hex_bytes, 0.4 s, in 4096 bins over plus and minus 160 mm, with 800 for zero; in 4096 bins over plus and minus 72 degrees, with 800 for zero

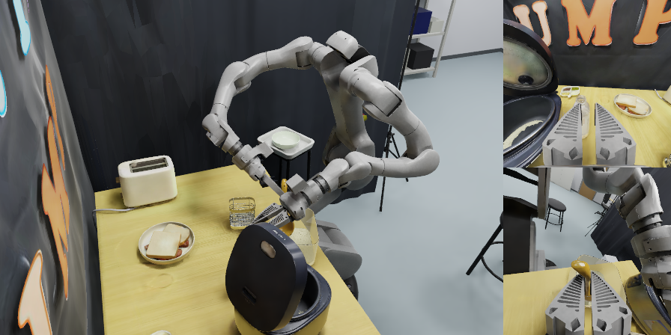R 121 947 1193, 71 62 -34, -1 -47 -88, 13. L 20 904 974, -83 34 -45, -47 1 88, 32. Camera 1123, 0 56 83, 100 0 0

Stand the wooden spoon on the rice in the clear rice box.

7A37518667FC7FE7F7A0C800800800800800800B70
